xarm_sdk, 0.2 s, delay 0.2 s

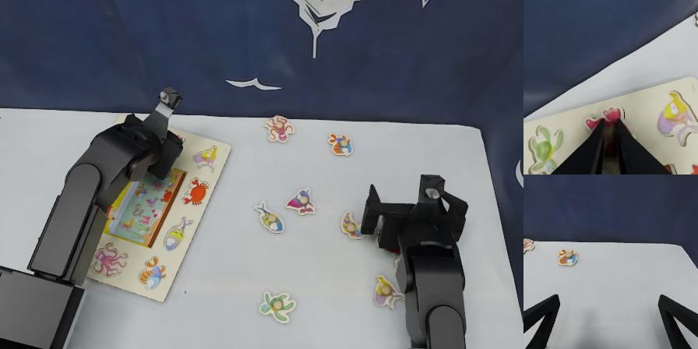R 435 -237 64, 92 0 -39, 0 -100 0, 99. L 544 153 29, 63 -24 -74, -50 -85 -16, 11. Camera 96 -21 747, 47 1 -88, 3 -100 0
right.set_servo_cartesian([435.5, -237.0, 63.8, 179.5, -67.3, 0.4])
right.set_gripper_position(845)
left.set_servo_cartesian([544.3, 152.5, 29.3, -168.0, -41.2, -38.7])
left.set_gripper_position(97)

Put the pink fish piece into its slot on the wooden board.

left.set_servo_cartesian([543.5, 150.0, 27.8, -168.1, -41.2, -39.1])
left.set_gripper_position(222)
